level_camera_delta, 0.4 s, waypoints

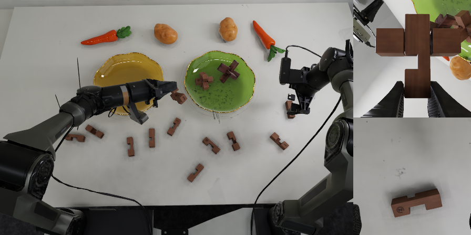R 369 760 363, -7 100 3, 22 -1 98, 88. L -19 669 360, 87 34 36, -48 73 49, 17. Camera 850, 0 93 37, 100 0 0

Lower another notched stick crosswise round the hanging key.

R526530501498473491499 L500500500500500500484
